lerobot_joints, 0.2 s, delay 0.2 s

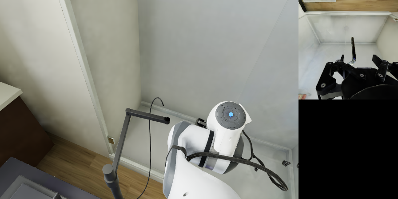R joints 81 -8 6 -130 1 151 -2, 614 -31 350, 49 -3 -87, 5 100 0, 89. Camera 121 60 1003, 63 24 -74, 36 -93 0
{"j1.pos": 81.0, "j2.pos": -8.2, "j3.pos": 6.1, "j4.pos": -130.3, "j5.pos": 0.6, "j6.pos": 151.4, "j7.pos": -1.7, "grip.pos": 100}

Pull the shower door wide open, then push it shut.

{"j1.pos": 81.0, "j2.pos": -7.9, "j3.pos": 6.1, "j4.pos": -130.0, "j5.pos": 0.0, "j6.pos": 151.9, "j7.pos": -1.2, "grip.pos": 100}
